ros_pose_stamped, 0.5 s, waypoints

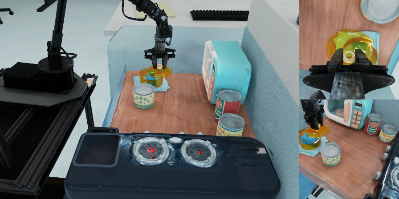R 289 139 93, -1 0 -100, -97 -23 1, 22. Camera 359 -663 520, -10 81 -58, 99 13 0
pose: {position: {x: 0.2891, y: 0.1391, z: 0.0930}, orientation: {x: 0.784, y: -0.621, z: -0.004, w: 0.003}}
gripper: {position: 0.0224}

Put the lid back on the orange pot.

pose: {position: {x: 0.2613, y: 0.1609, z: 0.0945}, orientation: {x: 0.785, y: -0.619, z: 0.004, w: -0.008}}
gripper: {position: 0.0000}
